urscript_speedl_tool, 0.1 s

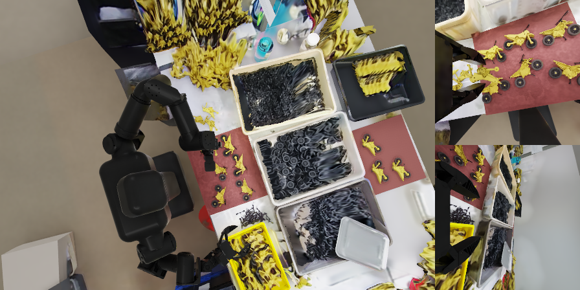R 134 1316 -294, 79 26 56, 58 0 -82, 94. L -23 1431 122, 10 99 4, -99 10 -6, 50. Camera 1511, 0 100 9, 100 0 0

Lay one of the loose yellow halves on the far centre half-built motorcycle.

speedl(in_tool([0.000, 0.000, 0.000, 0.00, 0.00, 0.00]), a=5) # right
rq_move(0) # right
speedl(in_tool([0.000, 0.000, 0.000, -0.03, 0.03, 1.68]), a=5) # left
rq_move(153) # left
